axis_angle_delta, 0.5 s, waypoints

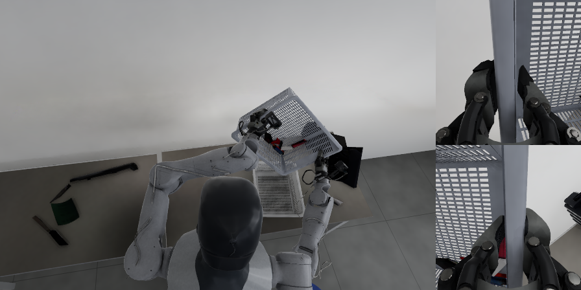R 599 -495 304, 98 -8 20, 10 -68 -72, 13. L 622 -150 558, 94 -33 -1, -25 -70 -67, 14. Camera -101 22 1428, 53 2 -85, 7 -100 2

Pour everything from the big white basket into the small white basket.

right position: -6.0 -0.1 0.8; rotation: 0.00 -0.91 -0.42 15.3; gripper: 0.0
left position: -8.2 -0.3 1.1; rotation: 0.00 -0.91 -0.42 15.3; gripper: 0.0
